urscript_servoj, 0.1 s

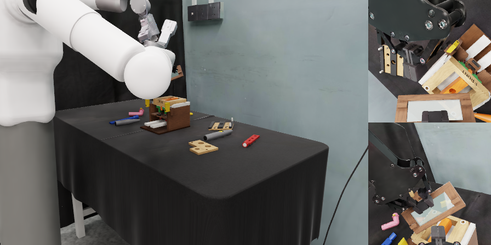R joints 36 53 -55 -119 75 11 -17, 478 -37 258, 72 66 -22, 61 -75 -25, 0. L joints -112 22 111 -82 -17 11 -60, 519 28 252, 29 -23 -93, -65 66 -36, 16. Camera -209 -975 360, 61 75 -26, 77 -63 -1
servoj([0.6295, 0.9327, -0.9598, -2.0855, 1.3064, 0.1996, -0.3043]) # right
rq_move(255) # right
servoj([-1.9536, 0.3895, 1.9438, -1.4355, -0.2999, 0.1849, -1.0468]) # left
rq_move(198) # left

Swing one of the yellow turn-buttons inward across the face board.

servoj([0.6547, 0.9897, -1.0247, -1.8818, 1.1300, 0.1520, 0.0730]) # right
servoj([-2.0200, 0.3859, 2.0115, -1.5988, -0.1671, 0.1601, -1.0505]) # left
rq_move(255) # left
